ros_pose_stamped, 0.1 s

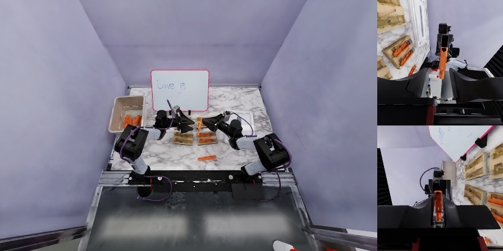R 306 -62 184, 65 76 -3, -3 -2 -100, 22. L 280 18 174, 19 -98 -9, 6 -8 100, 66. Camera -169 40 957, 49 0 -87, -1 -100 0
right_pose: {position: {x: 0.3060, y: -0.0615, z: 0.1836}, orientation: {x: -0.673, y: 0.253, z: -0.241, w: 0.652}}
right_gripper: {position: 0.0216}
left_pose: {position: {x: 0.2796, y: 0.0177, z: 0.1735}, orientation: {x: 0.732, y: 0.088, z: 0.050, w: 0.673}}
left_gripper: {position: 0.0665}

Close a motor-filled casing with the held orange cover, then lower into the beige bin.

right_pose: {position: {x: 0.3055, y: -0.0610, z: 0.1844}, orientation: {x: -0.671, y: 0.251, z: -0.241, w: 0.654}}
right_gripper: {position: 0.0000}
left_pose: {position: {x: 0.2670, y: 0.0002, z: 0.1882}, orientation: {x: 0.711, y: 0.071, z: 0.059, w: 0.697}}
left_gripper: {position: 0.0674}
